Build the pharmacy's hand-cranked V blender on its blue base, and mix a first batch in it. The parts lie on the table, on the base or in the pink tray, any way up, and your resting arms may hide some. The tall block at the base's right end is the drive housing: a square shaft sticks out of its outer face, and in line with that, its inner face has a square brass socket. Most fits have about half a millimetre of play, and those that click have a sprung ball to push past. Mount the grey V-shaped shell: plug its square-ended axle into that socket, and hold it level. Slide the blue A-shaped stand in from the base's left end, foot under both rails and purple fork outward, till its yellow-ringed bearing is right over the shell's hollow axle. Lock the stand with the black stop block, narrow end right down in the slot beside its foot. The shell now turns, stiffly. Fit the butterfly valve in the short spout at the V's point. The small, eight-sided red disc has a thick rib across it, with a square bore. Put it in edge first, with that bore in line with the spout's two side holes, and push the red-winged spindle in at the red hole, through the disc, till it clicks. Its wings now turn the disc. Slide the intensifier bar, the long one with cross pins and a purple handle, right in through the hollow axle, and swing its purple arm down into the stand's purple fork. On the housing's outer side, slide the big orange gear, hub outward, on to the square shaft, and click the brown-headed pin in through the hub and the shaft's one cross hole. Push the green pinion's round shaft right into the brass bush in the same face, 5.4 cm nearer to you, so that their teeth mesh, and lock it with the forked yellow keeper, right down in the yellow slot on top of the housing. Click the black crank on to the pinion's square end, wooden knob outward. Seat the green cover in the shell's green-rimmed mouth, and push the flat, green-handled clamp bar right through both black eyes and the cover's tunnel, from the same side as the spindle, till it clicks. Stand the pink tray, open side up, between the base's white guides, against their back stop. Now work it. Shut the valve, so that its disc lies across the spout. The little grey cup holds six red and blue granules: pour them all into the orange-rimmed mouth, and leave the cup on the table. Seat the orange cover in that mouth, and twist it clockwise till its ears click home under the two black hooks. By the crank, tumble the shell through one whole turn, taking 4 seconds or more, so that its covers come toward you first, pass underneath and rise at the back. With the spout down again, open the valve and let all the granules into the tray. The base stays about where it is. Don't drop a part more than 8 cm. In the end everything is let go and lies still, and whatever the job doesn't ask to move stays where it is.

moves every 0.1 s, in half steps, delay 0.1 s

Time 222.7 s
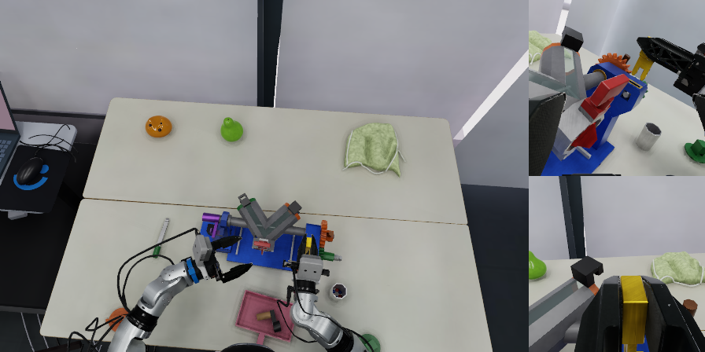C562 R530721329514499599599501486012e554740258 L490724319593496537533465413081e425730264

R506498503
R506498503
R504498503
R504498501
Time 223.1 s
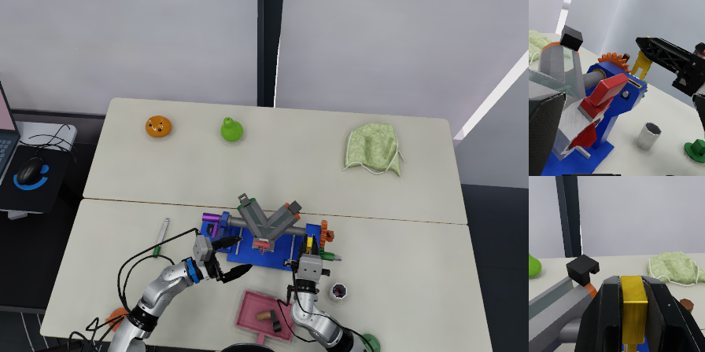C562 R530721329515499599599500485012e554740258 L491724319593496537533465413081e425731264

R504498501
hold
hold
hold
